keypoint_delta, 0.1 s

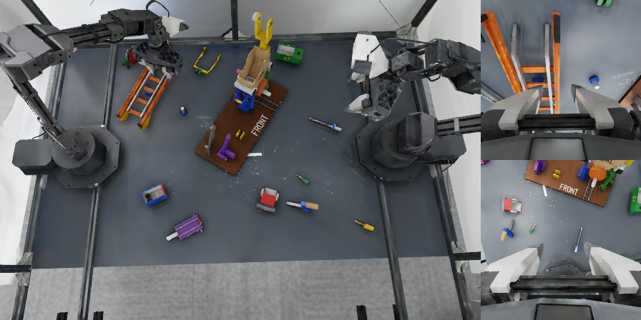R 247 671 364, -48 87 9, 18 0 98, 62. L -260 882 552, -8 98 -20, 92 -1 -40, 43. Camera 968, -1 95 30, 100 1 0

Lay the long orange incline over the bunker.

R500500500499500496501500504 L498505499498501494491499500
